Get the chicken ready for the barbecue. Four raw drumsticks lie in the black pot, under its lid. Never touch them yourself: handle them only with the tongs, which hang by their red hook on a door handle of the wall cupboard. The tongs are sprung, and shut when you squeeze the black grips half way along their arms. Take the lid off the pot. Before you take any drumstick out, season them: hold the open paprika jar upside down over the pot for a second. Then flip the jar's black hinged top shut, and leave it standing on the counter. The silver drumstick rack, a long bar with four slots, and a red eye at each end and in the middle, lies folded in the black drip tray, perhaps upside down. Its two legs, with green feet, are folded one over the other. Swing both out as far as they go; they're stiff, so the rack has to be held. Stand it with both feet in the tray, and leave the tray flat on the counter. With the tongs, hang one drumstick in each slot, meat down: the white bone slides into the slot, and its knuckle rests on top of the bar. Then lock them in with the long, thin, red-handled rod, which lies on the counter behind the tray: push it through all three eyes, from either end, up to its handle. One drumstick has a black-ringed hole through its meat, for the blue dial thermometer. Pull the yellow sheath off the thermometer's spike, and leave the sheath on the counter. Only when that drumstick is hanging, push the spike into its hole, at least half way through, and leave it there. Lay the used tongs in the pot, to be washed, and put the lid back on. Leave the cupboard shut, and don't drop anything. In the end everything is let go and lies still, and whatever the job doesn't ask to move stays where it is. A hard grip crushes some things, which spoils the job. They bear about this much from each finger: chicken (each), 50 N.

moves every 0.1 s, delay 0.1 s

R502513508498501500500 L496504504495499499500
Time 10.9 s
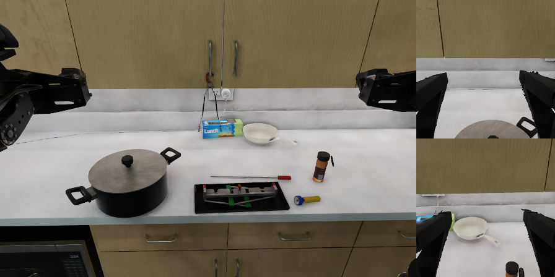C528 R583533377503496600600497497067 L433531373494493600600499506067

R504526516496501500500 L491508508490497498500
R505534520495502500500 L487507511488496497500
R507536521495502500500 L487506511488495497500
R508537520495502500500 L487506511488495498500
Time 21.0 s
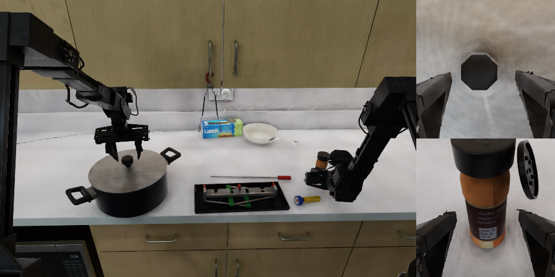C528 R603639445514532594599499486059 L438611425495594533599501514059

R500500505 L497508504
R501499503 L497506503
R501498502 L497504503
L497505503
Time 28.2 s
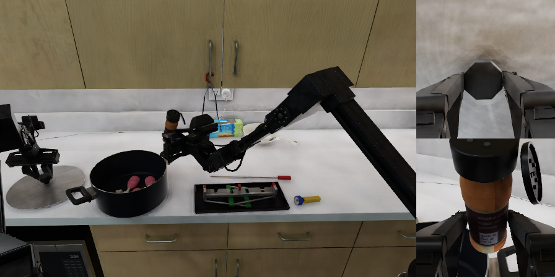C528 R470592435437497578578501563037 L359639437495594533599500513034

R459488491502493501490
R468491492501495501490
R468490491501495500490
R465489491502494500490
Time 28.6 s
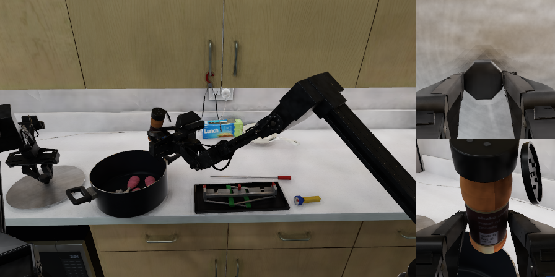C528 R458589432432495573573501568037 L359639437495594533599500513034

R462487490502494501490
R469490490501495501490
R473490491501496501490
R477490493501497501490
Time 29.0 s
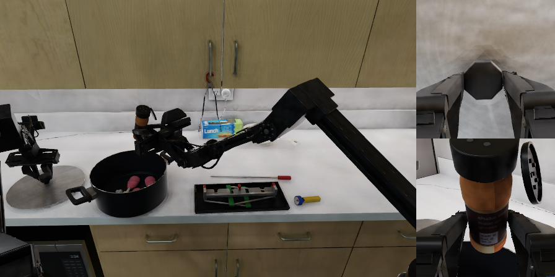C528 R448586429428494569569499572037 L359639437495594533599500513034

R479491494501497501490
R481492494501497500490
R483493495
R486493496501498501490
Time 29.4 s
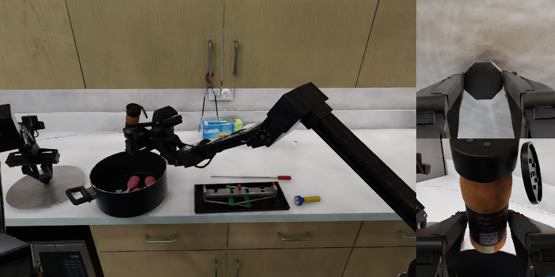C528 R442584428426494567567499574037 L359639437496594533599500513034

R487494496
R488494496500498501490
R489494496
R489493496501498501490
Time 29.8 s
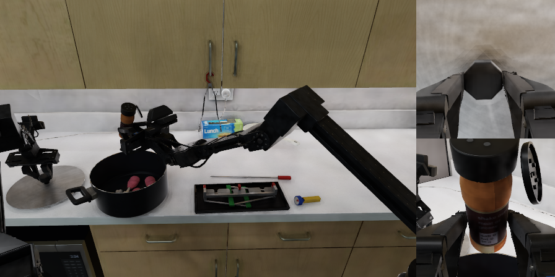C528 R439583427425493566566499575037 L359639437496594533599500513034

R490495496
R493495497
R495496497
R496496498
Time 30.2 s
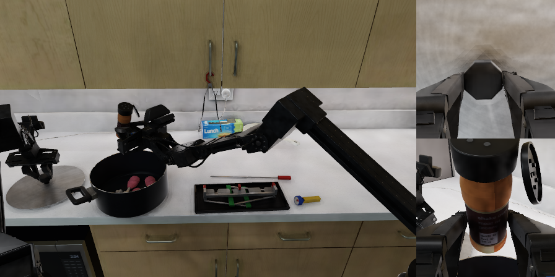C528 R437583426424493565565498576037 L359639437496594533599500513034

R496496498
R496496498
R496496498
R498498498
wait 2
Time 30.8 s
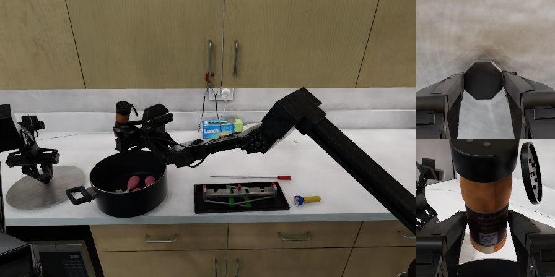C528 R436582425424492565565498576037 L359639437496594533599500513034

hold
R500500500516502485490 L499499500500500500527
R500499501533504470490 L500499500500500500527
R500499500542505462490 L500499500500500500523
R499499499543505462490 L502499502500500500505
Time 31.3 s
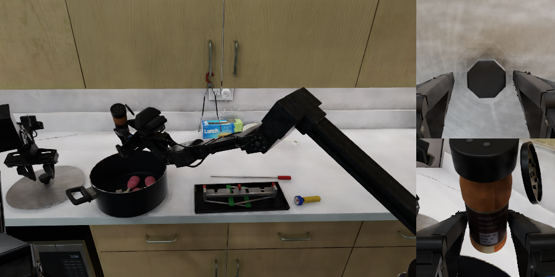C528 R436582426424492565563463568037 L358638436496594533599500514057

R499500499543505462490 L504501502
R499500499543505462490 L504500502
R500500500543505462490 L504502502
R500500501543505462490 L504502501
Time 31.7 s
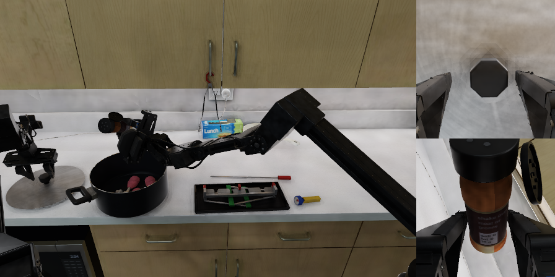C528 R436581425424491565538413532037 L357638437495594533599500514060

R500500500543505462490 L503502501
R500500500543505462490 L503502501
R500500500543505462490 L502503499
R500500500543505462490 L500503499
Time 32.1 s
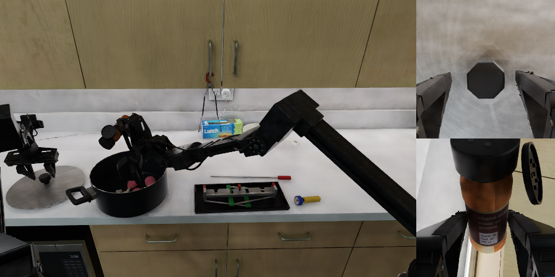C528 R436581425424490564484407467037 L358638437495594533599500514060

R500500500544505462490 L500502499
R500499501544505462490 L501503499
R501500502544506462490 L501503499
R502500502544506462490 L500503498
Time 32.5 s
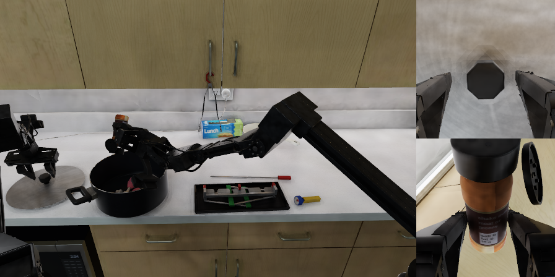C528 R435581424423490562447458427037 L358638437495594533599500514060

R503500503527504476490 L500502499
R503499504511502491490
R504500504503501498490 L501502499
R504500505
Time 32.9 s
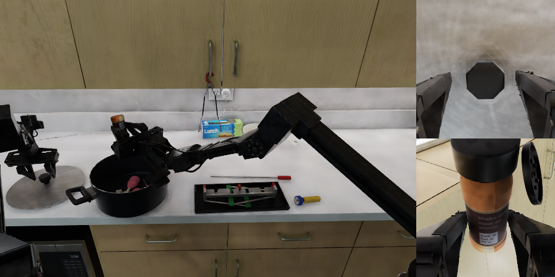C528 R435581424422490562438496422037 L358638437495594533599500514060

R504501505
R504500505
R504499504
R503500503
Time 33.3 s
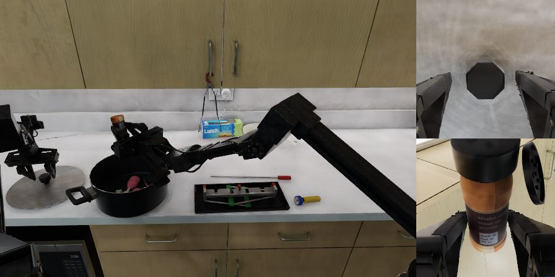C528 R435581424422489562438497422037 L358638437495594533599500514060

R502500502
R502500501
hold
hold
